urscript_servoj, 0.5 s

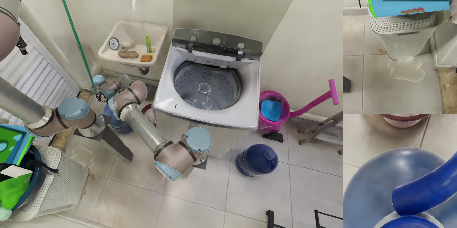R joints 146 6 30 -126 -90 -52, 362 467 519, 0 0 -100, -95 -31 0, 87. L joints 130 -89 98 -85 -78 41, 209 720 1152, -31 1 -95, 3 100 0, 87. Camera -240 -242 1788, 43 11 -89, 26 -97 0
servoj([2.5422, 0.1036, 0.5299, -2.1960, -1.5766, -0.9037]) # right
rq_move(0) # right
servoj([2.2662, -1.5505, 1.7040, -1.4805, -1.3599, 0.7135]) # left
rq_move(1) # left

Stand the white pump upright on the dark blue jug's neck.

servoj([2.5394, 0.1033, 0.5330, -2.1986, -1.5770, -0.9048]) # right
